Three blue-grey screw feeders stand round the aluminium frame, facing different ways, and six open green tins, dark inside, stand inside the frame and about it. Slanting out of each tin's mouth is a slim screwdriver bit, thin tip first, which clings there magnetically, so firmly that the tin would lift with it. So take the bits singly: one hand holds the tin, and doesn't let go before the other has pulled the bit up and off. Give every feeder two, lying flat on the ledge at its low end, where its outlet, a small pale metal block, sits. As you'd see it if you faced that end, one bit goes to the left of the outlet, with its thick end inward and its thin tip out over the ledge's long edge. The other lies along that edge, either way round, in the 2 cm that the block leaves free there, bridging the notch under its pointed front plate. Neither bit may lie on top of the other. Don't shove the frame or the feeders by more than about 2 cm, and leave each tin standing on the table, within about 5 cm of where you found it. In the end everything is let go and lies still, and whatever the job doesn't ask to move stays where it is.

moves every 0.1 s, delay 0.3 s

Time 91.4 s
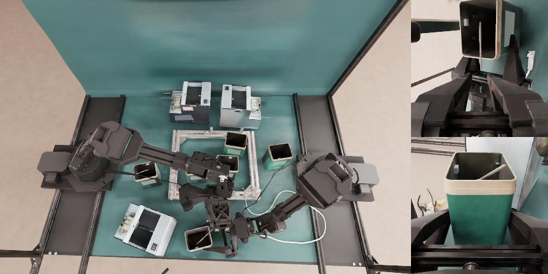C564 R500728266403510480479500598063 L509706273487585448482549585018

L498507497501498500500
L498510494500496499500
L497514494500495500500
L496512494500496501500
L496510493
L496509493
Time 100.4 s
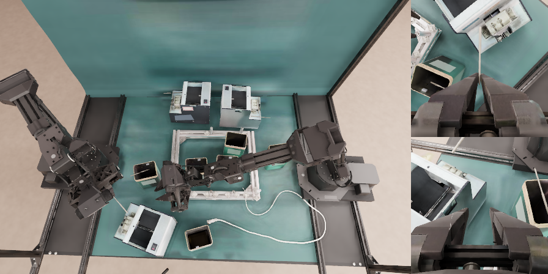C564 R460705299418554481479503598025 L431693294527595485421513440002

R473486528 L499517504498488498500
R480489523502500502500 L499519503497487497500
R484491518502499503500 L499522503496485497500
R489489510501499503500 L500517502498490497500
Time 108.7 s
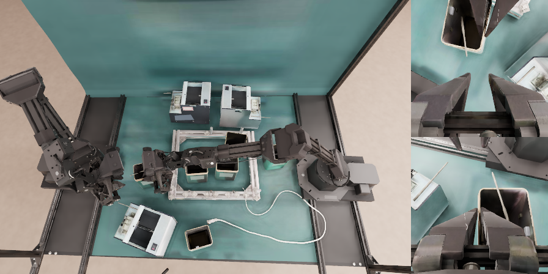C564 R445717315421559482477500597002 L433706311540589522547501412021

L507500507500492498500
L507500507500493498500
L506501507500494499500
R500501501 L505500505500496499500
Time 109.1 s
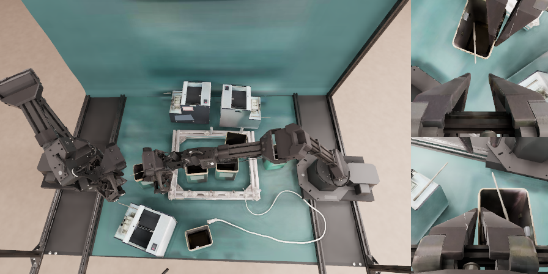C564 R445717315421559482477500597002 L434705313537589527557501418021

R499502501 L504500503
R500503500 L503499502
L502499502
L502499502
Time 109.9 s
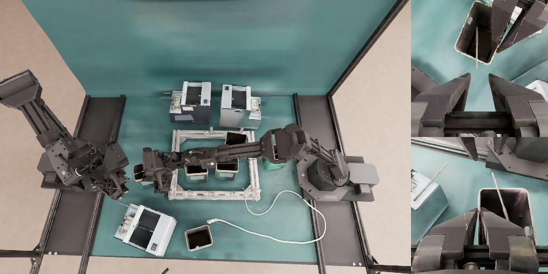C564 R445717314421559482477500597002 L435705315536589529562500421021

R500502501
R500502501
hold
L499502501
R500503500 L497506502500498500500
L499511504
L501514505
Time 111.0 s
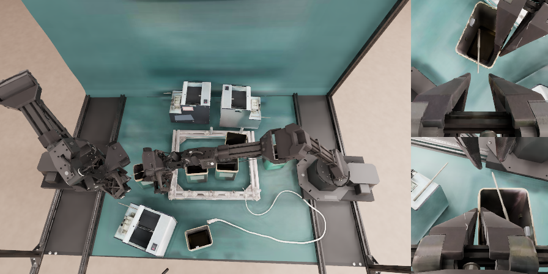C564 R445717314421559482477500597002 L436708316536588529564499423021

L502509504
L501509504
L501508503
L501508503
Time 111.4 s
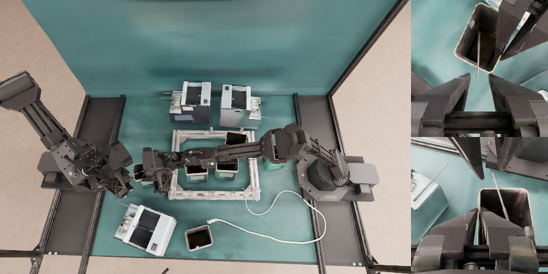C564 R445717314421559482477500597002 L437710317536588530564499423021

L500506502
L499505502
L498503501
L498503501
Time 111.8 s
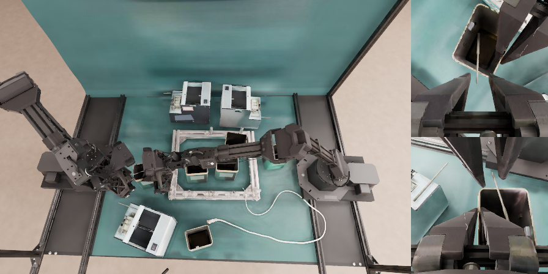C564 R445717315421559482477500597002 L438712318536588530564499424021

L498502501
L498502501
L498502501
hold
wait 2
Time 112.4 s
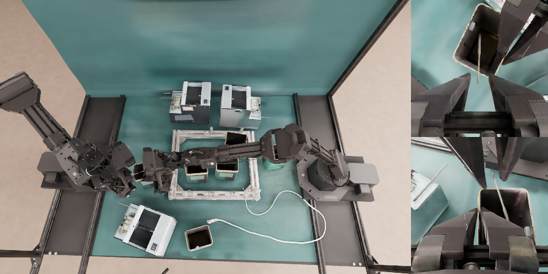C564 R445717315421558482477500597002 L438713318536588530564500423021

hold
L500500499500500500479
L500499500499500500479
L500500500500500500491
hold
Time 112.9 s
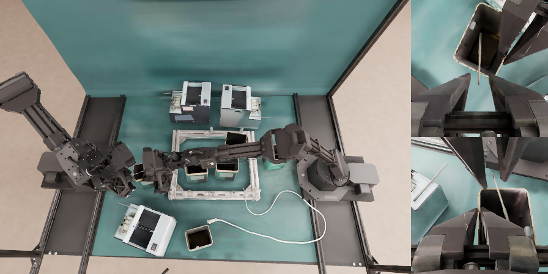C564 R445717315421558482477500597002 L438713318536588530564500423016

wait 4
L499497499
L498495497
L495491495
L494487493
L494476492
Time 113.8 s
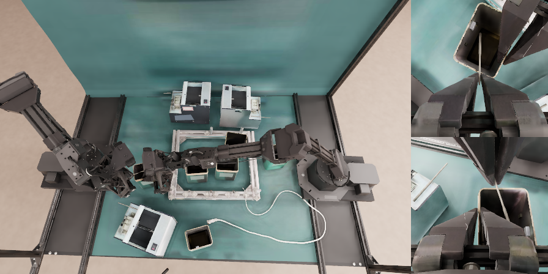C564 R445717315421558482478500597002 L438713318536588530564500423002

L495468493
L491467496502493500499
L485472497506488501499
L484484493510485501499
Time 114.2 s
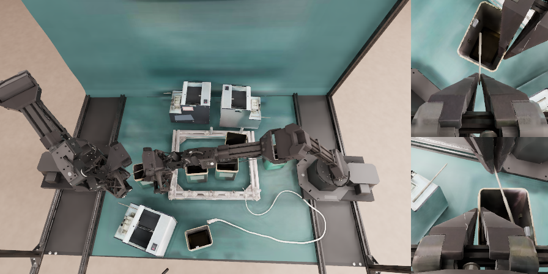C564 R445717315421558482478500597002 L436708317535588531564502423002

L487493489512485500499
R501499499500499499522 L493498480514486498499
R501496500500499499522 L497500472515487497499
R500497500500500499516 L501501464514489495499
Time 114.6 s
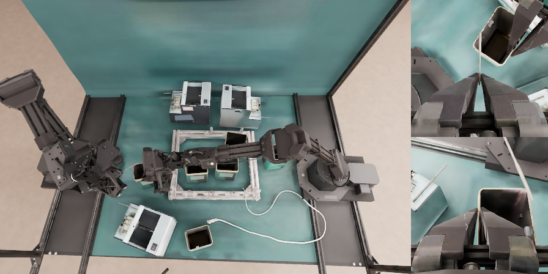C564 R445717315421558482478500597002 L431701317529585543575508434002

R500498505 L503502460513491494499
R499498504 L503501466510494494499
R499493504 L502502466509494494499
R499488504 L502502463508494493499
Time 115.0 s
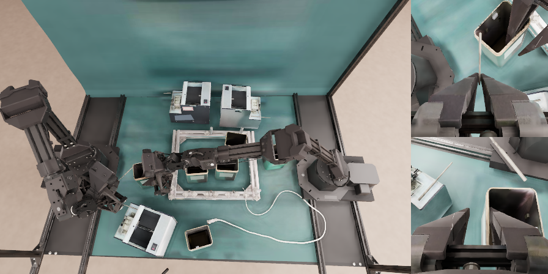C564 R445717313422559481476500597023 L429702308525574562585514449002

R499485504 L502503460508494492499
R498477504 L500506460507495492499
R498471505 L499508460507495492499
R497464504500500503500 L498509460507496492499
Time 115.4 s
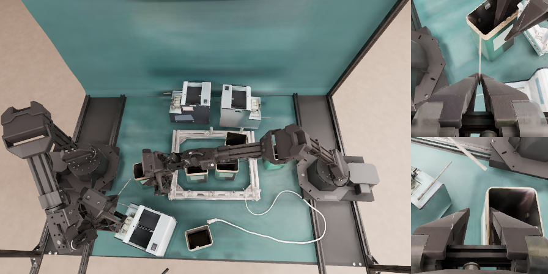C564 R445718313422560481476500597023 L430704296525564572590513458002

R496457504501500505500 L497513462506496492499
R494458505500501506500 L497507475503498494499
R494460504500501507500 L498501487500499497499
R494463503500501507500 L499495496
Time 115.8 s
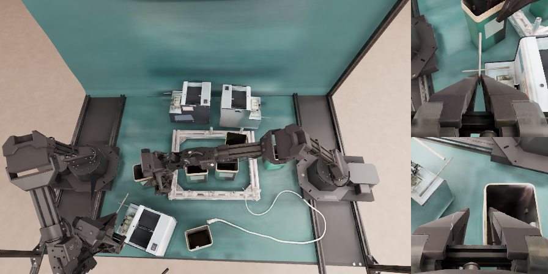C564 R446718313425564481476502597023 L430709282526554580593508464002

R495465502500500507500 L499495498
R495464503500500507500 L499495498
R495465502500500507500 L498495498
R495472503500501505500 L499495499
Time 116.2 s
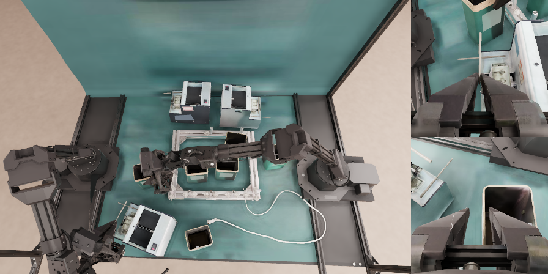C564 R446716313425564481477502597023 L429711278527551581594506465002

R497483503500501503500 L498496499
R499493501 L499497499
L499497499
hold
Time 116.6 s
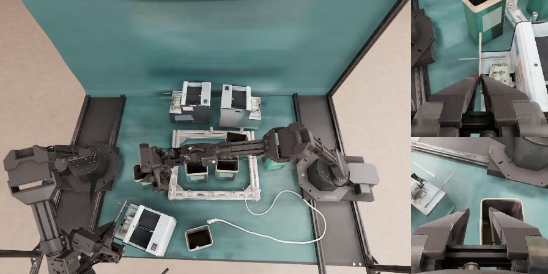C564 R445708314422560481477500597023 L429711278527551581594505466002

hold
hold
hold
hold
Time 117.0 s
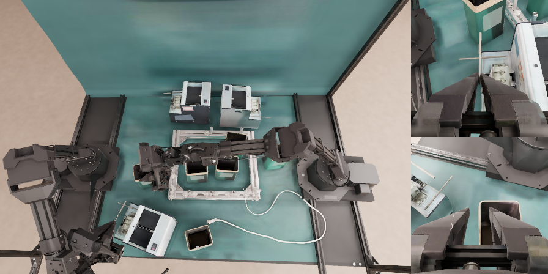C564 R445707314422559482477500597023 L429710278527552581594505466002

L500505494496500500499
L500510488492499500499
L500513483489499500499
L500515482488500501499
L500518488493500501500
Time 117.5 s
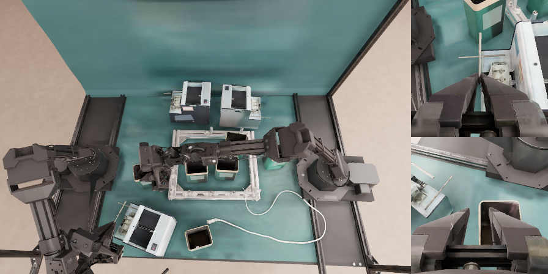C564 R445707314422559482477500597023 L429710277527554580594504466002

L500520494497500500499
L500521498
L500521500
L499518502
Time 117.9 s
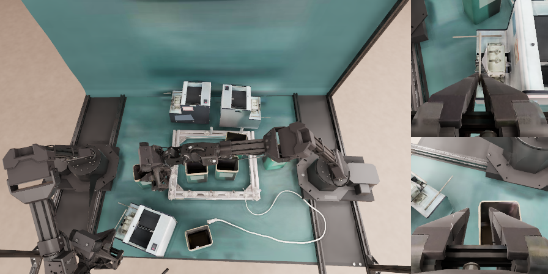C564 R445707314422559482477500597023 L428715272526564573594500466002

L499515503
L499514503
L498515503
L498513503
